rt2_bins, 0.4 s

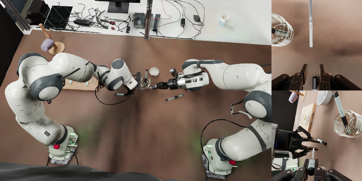R 363 -71 166, -2 89 -45, 23 -43 -87, 14. L 359 80 85, 1 -24 -97, -100 -2 0, 29. Camera -146 23 1168, 43 3 -90, 8 -100 1

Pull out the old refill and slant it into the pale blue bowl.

0 128 128 128 128 128 128 255 129 86 154 105 127 127 172
